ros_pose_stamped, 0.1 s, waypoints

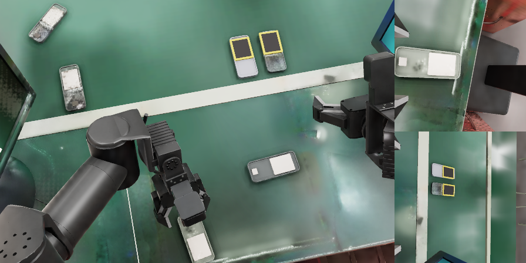R 477 -276 260, 75 2 -66, 3 -100 0, 106. L 349 53 67, -43 -9 -90, -22 98 0, 72. Camera 134 69 1131, 34 -7 -94, -19 -98 0
right_pose: {position: {x: 0.4770, y: -0.2759, z: 0.2600}, orientation: {x: -0.911, y: -0.012, z: -0.411, w: 0.004}}
right_gripper: {position: 0.1060}
left_pose: {position: {x: 0.3487, y: 0.0535, z: 0.0668}, orientation: {x: 0.108, y: -0.968, z: 0.023, w: 0.223}}
left_gripper: {position: 0.0718}

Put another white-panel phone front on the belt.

right_pose: {position: {x: 0.4767, y: -0.2757, z: 0.2596}, orientation: {x: -0.912, y: -0.009, z: -0.409, w: 0.005}}
right_gripper: {position: 0.1066}
left_pose: {position: {x: 0.3468, y: 0.0510, z: 0.0660}, orientation: {x: 0.093, y: -0.971, z: 0.020, w: 0.221}}
left_gripper: {position: 0.0731}
